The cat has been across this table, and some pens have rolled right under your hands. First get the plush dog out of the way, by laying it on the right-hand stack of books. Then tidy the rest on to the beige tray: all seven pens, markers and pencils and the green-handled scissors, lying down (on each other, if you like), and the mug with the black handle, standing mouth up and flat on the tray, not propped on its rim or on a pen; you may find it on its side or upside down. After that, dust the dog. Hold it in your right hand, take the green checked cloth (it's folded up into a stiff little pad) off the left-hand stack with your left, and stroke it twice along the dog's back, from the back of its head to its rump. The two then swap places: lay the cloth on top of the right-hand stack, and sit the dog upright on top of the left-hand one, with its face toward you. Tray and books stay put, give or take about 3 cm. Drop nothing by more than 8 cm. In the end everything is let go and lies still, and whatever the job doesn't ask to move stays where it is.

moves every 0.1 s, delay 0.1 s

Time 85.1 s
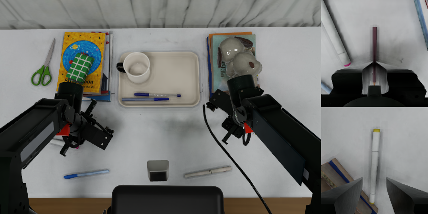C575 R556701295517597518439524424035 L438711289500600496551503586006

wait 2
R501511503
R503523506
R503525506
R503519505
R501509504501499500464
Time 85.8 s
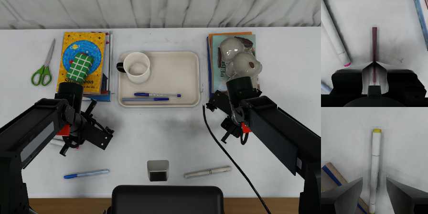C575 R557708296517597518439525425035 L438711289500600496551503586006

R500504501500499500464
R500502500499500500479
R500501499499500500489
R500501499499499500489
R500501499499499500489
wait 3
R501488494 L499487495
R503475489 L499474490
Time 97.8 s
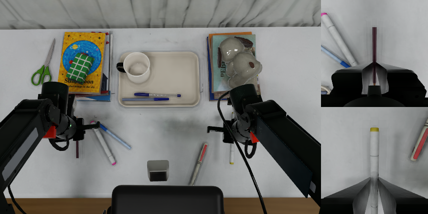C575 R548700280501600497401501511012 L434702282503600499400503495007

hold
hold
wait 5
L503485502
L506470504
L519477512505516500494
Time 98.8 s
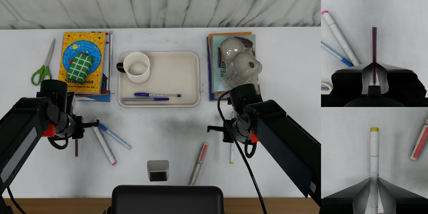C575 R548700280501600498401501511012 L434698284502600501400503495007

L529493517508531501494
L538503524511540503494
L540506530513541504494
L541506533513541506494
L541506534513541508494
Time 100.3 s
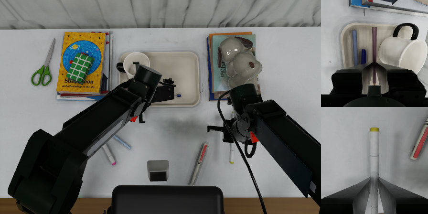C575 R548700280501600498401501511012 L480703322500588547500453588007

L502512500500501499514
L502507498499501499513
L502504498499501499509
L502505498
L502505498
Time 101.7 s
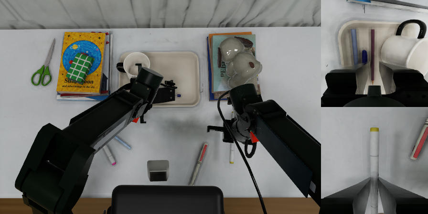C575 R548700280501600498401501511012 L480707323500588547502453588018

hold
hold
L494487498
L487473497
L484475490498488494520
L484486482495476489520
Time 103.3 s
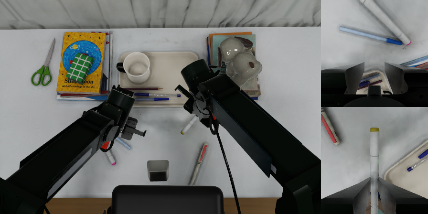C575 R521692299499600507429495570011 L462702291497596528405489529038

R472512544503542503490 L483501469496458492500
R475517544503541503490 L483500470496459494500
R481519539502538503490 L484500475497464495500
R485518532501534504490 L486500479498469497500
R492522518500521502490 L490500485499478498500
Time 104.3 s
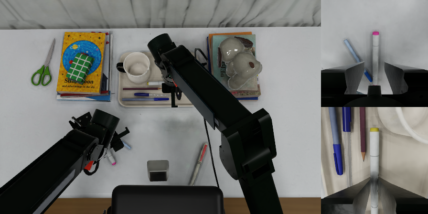C575 R504706327499599515498485599013 L455703273494599516412503453038

R503505497499501498509 L497499499
R503505497 L497499500
R502505497 L497499500
R502504497 L497498500
R502504497 L497498500
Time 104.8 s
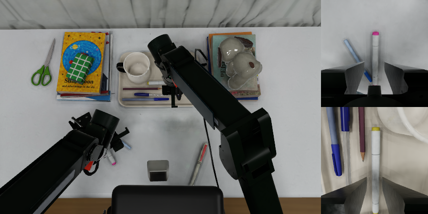C575 R504707327499599515499485599023 L455703273494599516412503452038

R502504497 L497499500
R502504497 L497498500
R502504496 L497498500
R502504497 L497499500
R502504497 L497498500
R502504497 L497498500
R501503497 L497499500
R501503497 L497498500
R501503497 L497498500
R502503497 L497499500
R502503497 L497498500
R501503497 L497498500
R501503497 L497499500
R501503497 L497499500
R501503497 L497498500
R501503497 L497498500
R501502498 L497498499
R501501498 L497498500
R501501498 L497499500
R501501498 L497499500
R502487496 L495510501
R502473494 L494521503
R507473476498489498514 L495521504501500503500
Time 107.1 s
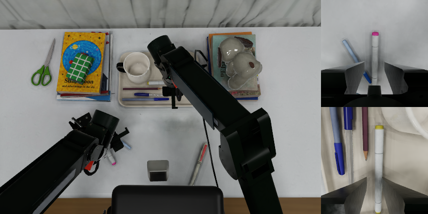C575 R505706325501599514499486599023 L454706273494599515413502452038

R511481460497478497514 L496515506
R515494447496469496507 L496507504502500502462
R514500443496466497500 L495502502501500502462
R514500443496465498500 L497499501501500502477
R513500444496464499500 L497499500500500502487
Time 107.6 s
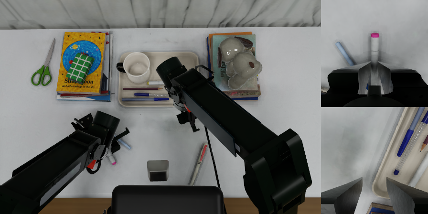C575 R512701302503600507462495592036 L454711274494599516413502451014

R514500444496464499500 L497499500500500502487
R514501444496464500500 L497499500500500502487
R512501449497468501500 L497499500
R511501454497471501500 L497499500
R508500463498476501500 L497499500
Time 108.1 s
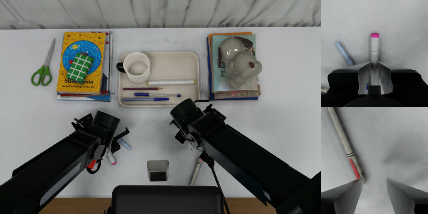C575 R521702274504600500420503560036 L454711274494599516413502451014

R506499469498480502500 L497499501
R503499479499485502500 L498499501
R502499486499489502500 L498499501
R500499494500494502500
R498498498500498502500
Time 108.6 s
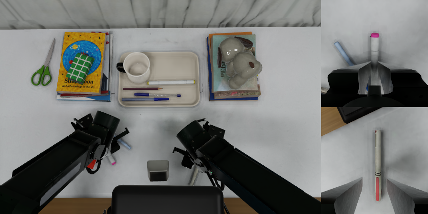C575 R525702261504600497408505538036 L454711274493599516413501451014

R497498500
R497498500
R498498500
R498498500
R498498501
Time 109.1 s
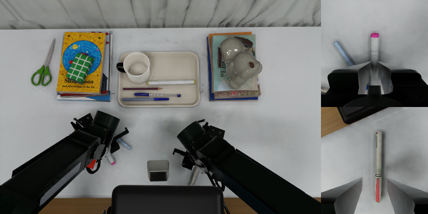C575 R525702261503600497407504537036 L453711274492598516413501451014

R498499501
R499499500
R499499501
R499499500
R499499500
hold
R499499500
R499499500
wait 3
L502485500
L505471501
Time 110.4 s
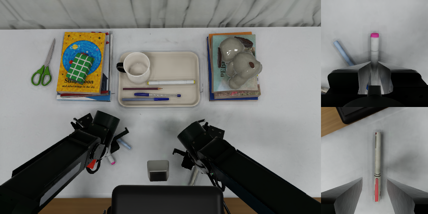C575 R524702261502600497407503537036 L453710274492598516413501451014

L514475509498514501490
L520487514495528501490
L526496520493537501490
L531499523493541500490
L533500525494542499490
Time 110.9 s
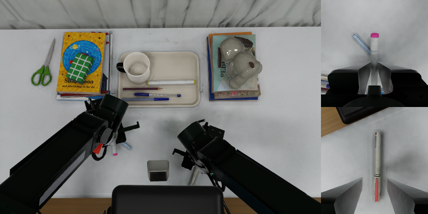C575 R524702261502600497407503537036 L461701283496599514401498483014

L533500525495542499490
L533500525495543498490
L534500524495543498490
L534501523496543497490
L534501523497543497490
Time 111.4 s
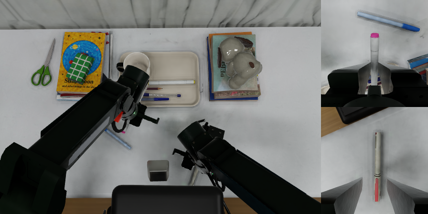C575 R524702261502600497407503537036 L474700299504600509412499548014

L534501523497543496490
L535501523497543496490
L535502522498543496490
L535502521499543495490
L530504518499540495490
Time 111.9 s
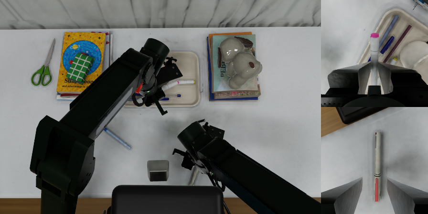C575 R524702261502600497407503537036 L489699315511599504460501592014

L526506513498537495490
L519515506498525496490
L515523501497514497490
L510523498497506497490
L508520497497502497490
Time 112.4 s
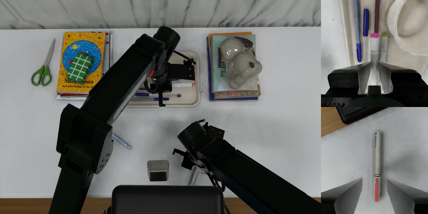C575 R524702261502600497407503537036 L497704322514599499500501600014

L507512497498501497514
L506508496497501497513
L505505495497501497510
L505505495497500497500
L505505496498500497500
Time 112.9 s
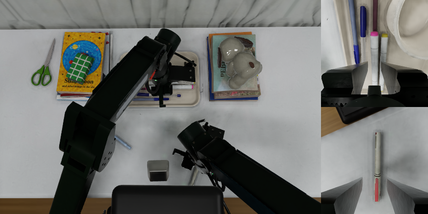C575 R524702261502600497407503537036 L498706323515599499501501600025

L505505495497500497500
L505504495497500497500
L505503496498500497500
L505503496498500497500
L505503496497500497500
L506502496498500497500
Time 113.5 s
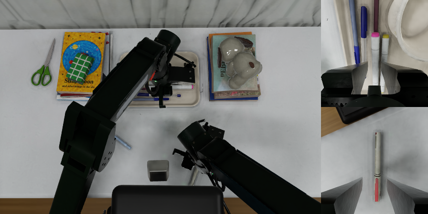C575 R524702261502600497407503537036 L498707322515599499501501600025

L506502497498500497500
L505503496497500498500
L505502496497500498500
L505504495497500498500
L504506494497500498500
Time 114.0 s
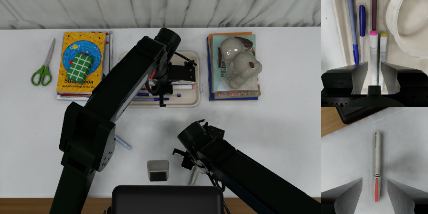C575 R524702261502600497407503537036 L498706323515599499501501600025

L504506495497500498500
L505506495497500498500
L505505495498500498500
L505505495498500497500
L505505495497501498500
L505502497498501497500
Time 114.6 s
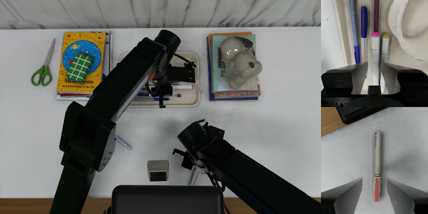C575 R524702261502600497407503537036 L498707322515599498501501600025

L505502497498500497500
L505504495497500498500
L505503495497500498500
L505503496498500497500
L504504495497500498500
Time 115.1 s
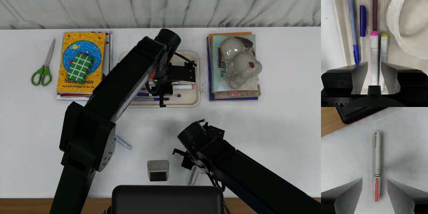C575 R524702261502600497407503537036 L498707323515599499501501600025

L504504495497500498500
L505503496498500497500
L505504496498500497500
L505504496498500498500
L505502497498500497500
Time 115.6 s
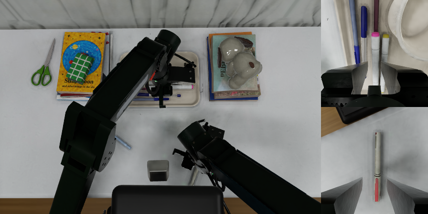C575 R524702261502600497407503537036 L498707322515599498501501600025

L505502496498500497500
R499503501 L505502496498500497500
R499506501 L505502496498500498500
R500507500 L505502496498500497500
R500507500 L505502497498500497500
R500508500 L505502497498500497500
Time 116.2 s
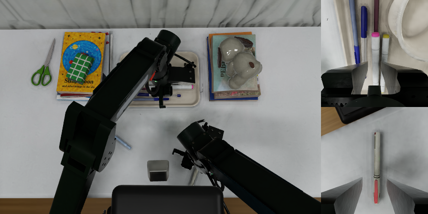C575 R524703261502600497407503537036 L498707322515599498501501600025

R500507500 L505502497498500498500
R500507500 L505502497498500497500
R500508500 L505502497498500497500
R500507500 L505503496497500498500
R500507500 L505503496497500498500
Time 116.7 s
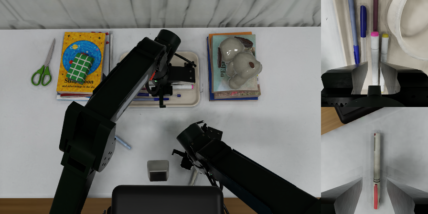C575 R524706261502600497407503537036 L498707323515599499501501600025

R500508500 L505503496497500498500
R500508500 L504505495497500498500
R500508500 L504505495497500498500
R500508500 L504505495497500498500
R500507500 L504505495497500498500
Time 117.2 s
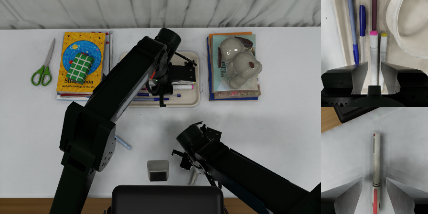C575 R524710261502600497407503537036 L498706323515599499501501600025

R500507500 L504505495497500498500
R500500500 L504505495497500498500
L504505495498500498500
R500500499 L504504496498500498500
L503502497
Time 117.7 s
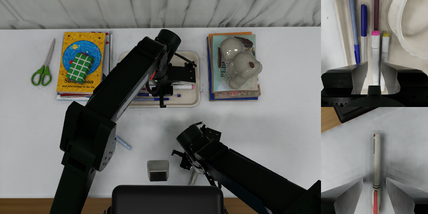C575 R524710261502600497407503537036 L498707322515599498501502600025

L503501498
L503501499
R500500500500500500464 L503501499
R499500500500500500464 L503501499
R499500500500500500479 L503501499
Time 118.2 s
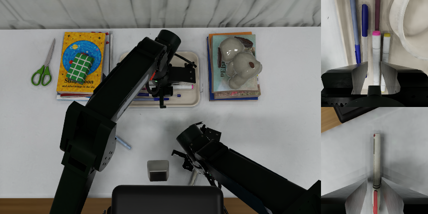C575 R524710261502600497407503537016 L498707322516599497501503600025

R500500500500500500491 L503501499
R499500500500500500491 L503501499
R500500500500500500491 L503501499
L503501498
L502501499
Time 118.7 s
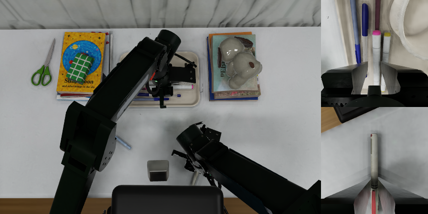C575 R524710261502600497407503537010 L499707322516599497501503600025

L502501499
hold
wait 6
R499483500 L497486499
R499467500 L495471498
R500451500502505500491 L479473486499508498509
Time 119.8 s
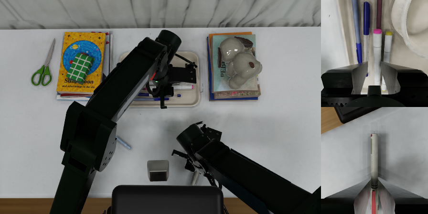C575 R524706261502600498407502537010 L499706321516599496501504600025

R502444498504511499491 L464482474498516496509
R502438504506517499491 L453497465497522495500
R501436511507520499491 L452502463498524494500
R497454532509522500491 L454502462499524492500
R493472550510523501491 L455502462500525492500
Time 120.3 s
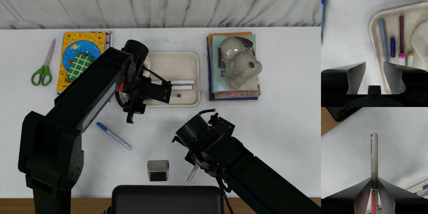C575 R521678266500600508416495555010 L480702306521597486526508596034

R490489563510522502491 L457502465500523492500
R488495568511520504491 L461502467500521492500
R487499570511518505491 L469501473501517493500
R486499571511518505491 L475500478501515494500
R486499571511518505491 L483499484501511496500
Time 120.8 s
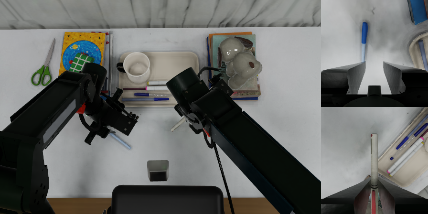C575 R515674297499597523438481576010 L462704290527594478553505584034

R486499570510517506491 L487499487500508497500
R486499569510517507491 L493498492500505498500
R487500569510517507491 L497498496
R488507568511519508491 L499497497
R488515566511520509491 L499497497
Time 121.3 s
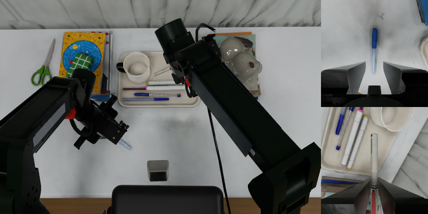C575 R507674331496592539464462585010 L459704287528593476561502579034

R492536547507519508491 L499497497
R496553529503518506491 L499497497
R499555514500516505491 L499497497
R500550507500514504491 L499498497
R501540504501509503491 L499499497
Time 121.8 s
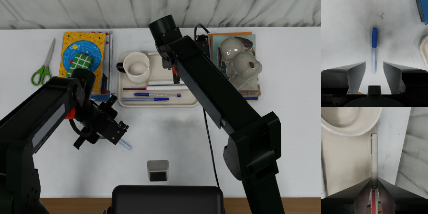C575 R503693347498589545492455589010 L458704287528593476561502579034

R501536504502505501491 L500500498
R501527504
R502521503
R502512502501501499514
R502507502501501499513
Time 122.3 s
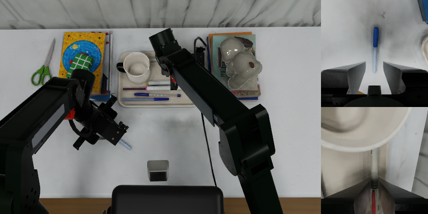C575 R503706347499589546498454589011 L458703286528593476561502579034

R502505501500501499509
R502505501
R502505500
R502505500
R502504500
R502504501
R502504501
R502504501
R502505500
R502505500
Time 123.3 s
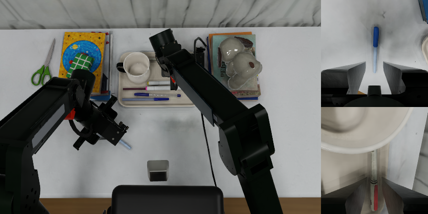C575 R503706347499588547498453588021 L458703286528593476561502579034

R502503500
R501503500
R501503500
R502503500
R501503500
R501503500
R501503500
R501503500
R501503500
R501503500
R501502500
hold
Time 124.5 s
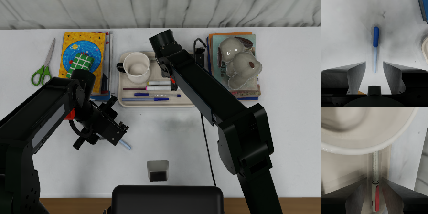C575 R504707347500589546498454589021 L458703286528593476561502579034

hold
R501485497 L502510498
R501469493 L505521496
R506451489501502501500 L506522498
R511442485501504502500 L505517501
R517440481499506503500 L502509502502499501466
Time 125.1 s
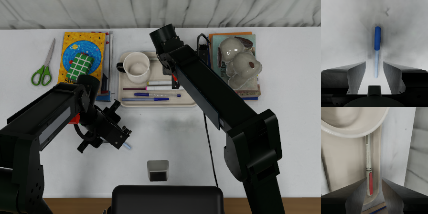C575 R505694345500588547500453588021 L460709284528593475562503578034

R521440478498507503500 L501504501501499501466
R530448471498508504500 L500502502501500501481
R537455464498509504500 L499501502501500500493
R542473458498509504500 L499501502501500500493
R546487454498508504500 L499501502501500501493
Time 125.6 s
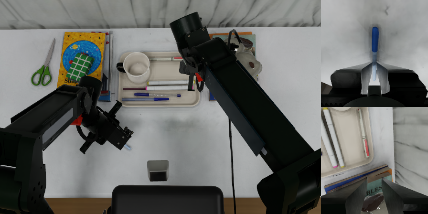C575 R519669333502589546513454588021 L461711284528593475562502579008

R547496453499507505500 L499501502
R546496456501507506500 L498501502
R545496456501507505500 L498501502
R545496456501507505500 L498501502
R545500455501507505500 L498501502
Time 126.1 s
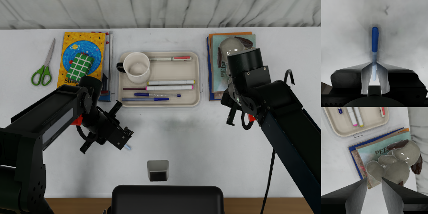C575 R544667310503590544528457586021 L461711284528593475562502579008

R546502455501506505500 L498501502
R540511460501505504500 L498501502
R535518465501504504500 L498501502
R525521474501502503500 L499501502
R518520481502502502500 L499501502
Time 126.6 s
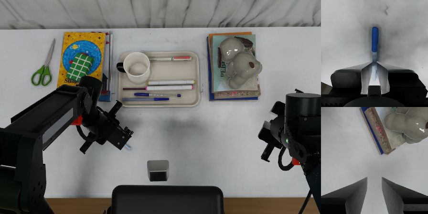C575 R566672290504591542542460581021 L461711284528593476562502579008

R510514489502500502500 L498501502
R508509494502500502500 L499501502
R503502499 L499501502
R499499500 L499501502
R497498501 L499501502
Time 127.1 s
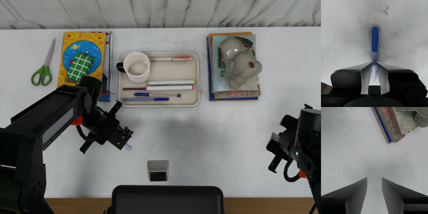C575 R571678285503591542545461580021 L461711284528593476562502579008

R498498500 L499501502
R498498500 L499501502
R498498500
R498498500
R498498501
R498498501
R498498500
R498498500
R498498501
R498498501
R498498500
R498498500
R498498500
R498498501
R498498500
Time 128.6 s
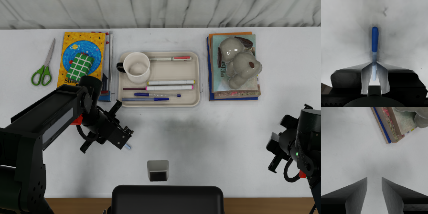C575 R571678285503590543545461580021 L461711285528593476562502579008

R498499500
hold
hold
R499498501
R499498501
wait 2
L499484501
L500468502
L524468510499492498493
L548478516498485497493
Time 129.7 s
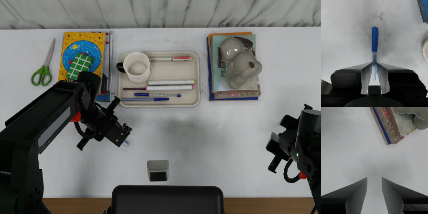C575 R571678285502590544544460580021 L460705288524595479561502579008

L559489527497480497493
L559493537497477496493
L555495542497476496493
L555495543497477496493
L552495543496478495493
